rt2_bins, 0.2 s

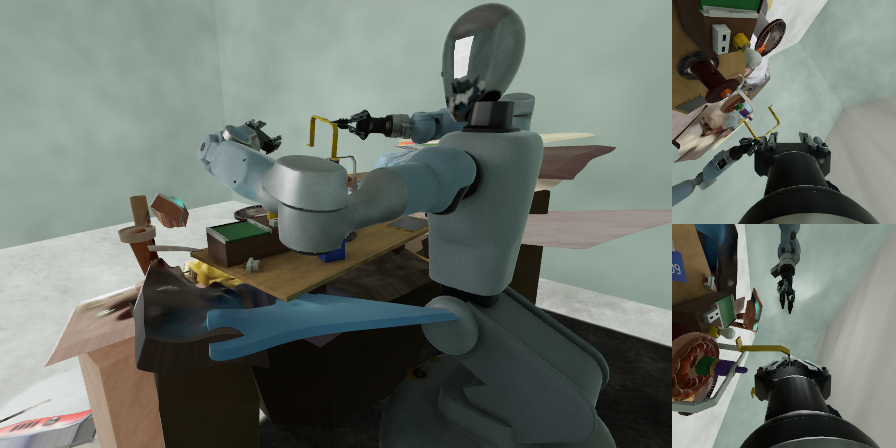R 493 -18 1012, 66 74 6, -17 7 98, 4. L 509 215 998, 51 -85 11, 62 46 64, 51. Camera -327 901 1052, 63 -72 -29, -75 -66 -1

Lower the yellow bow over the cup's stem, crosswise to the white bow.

0 124 125 117 131 137 123 255 128 128 128 128 128 128 130
